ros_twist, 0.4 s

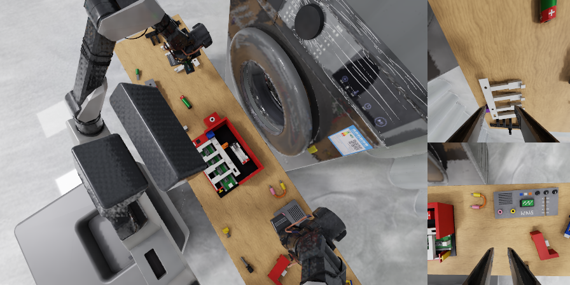R 285 -314 490, 1 1 -100, -6 -100 -1, 15. L 384 396 434, 20 43 -88, -97 23 -10, 36. Camera 186 -105 1167, 13 19 -97, 83 -56 0

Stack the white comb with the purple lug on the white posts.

right_twist: {linear: {x: 0.000, y: 0.000, z: 0.000}, angular: {x: 0.00, y: 0.00, z: 0.00}}
right_gripper: {position: 0.014}
left_twist: {linear: {x: 0.040, y: 0.036, z: -0.032}, angular: {x: 0.05, y: -0.09, z: 0.23}}
left_gripper: {position: 0.037}
